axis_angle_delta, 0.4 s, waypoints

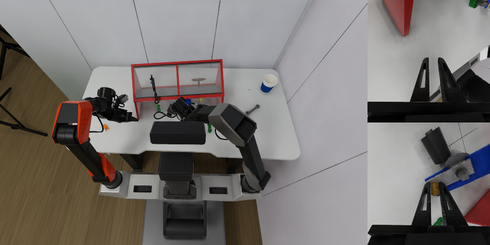R 306 -20 48, 54 16 -83, 79 -42 44, 13. L 263 234 71, 24 -58 -78, -27 -81 53, 13. Camera -194 -37 892, 48 3 -87, 4 -100 -2

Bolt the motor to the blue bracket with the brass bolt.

right position: -0.1 0.0 0.2; rotation: 0.27 -0.16 0.95 0.5; gripper: 2.8
left position: 1.0 1.8 -0.4; rotation: 0.31 0.65 0.70 7.7; gripper: 2.6
